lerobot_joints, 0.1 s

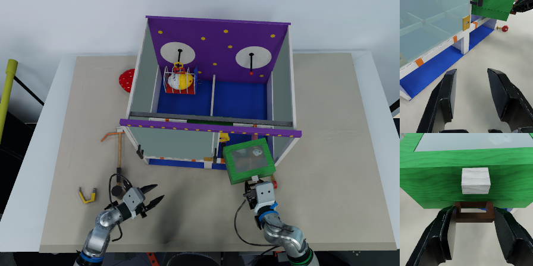R joints -16 -51 -14 -47 102 62 -48, 279 -172 136, 86 17 -48, 20 -98 1, 44. L joints 12 64 32 -36 -57 37 -37, 258 130 149, 54 -77 -35, -82 -57 0, 37. Camera 75 -10 1044, 39 1 -92, -2 -100 -1
{"right_j1.pos": -15.7, "right_j2.pos": -51.1, "right_j3.pos": -14.4, "right_j4.pos": -47.0, "right_j5.pos": 102.1, "right_j6.pos": 62.2, "right_j7.pos": -47.7, "right_grip.pos": 53, "left_j1.pos": 11.9, "left_j2.pos": 64.3, "left_j3.pos": 32.3, "left_j4.pos": -36.0, "left_j5.pos": -56.8, "left_j6.pos": 37.0, "left_j7.pos": -36.6, "left_grip.pos": 45}

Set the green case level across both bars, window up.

{"right_j1.pos": -29.3, "right_j2.pos": -45.7, "right_j3.pos": 2.3, "right_j4.pos": -38.8, "right_j5.pos": 101.4, "right_j6.pos": 56.4, "right_j7.pos": -63.5, "right_grip.pos": 0, "left_j1.pos": 11.9, "left_j2.pos": 64.3, "left_j3.pos": 32.3, "left_j4.pos": -36.0, "left_j5.pos": -56.8, "left_j6.pos": 37.0, "left_j7.pos": -36.6, "left_grip.pos": 43}
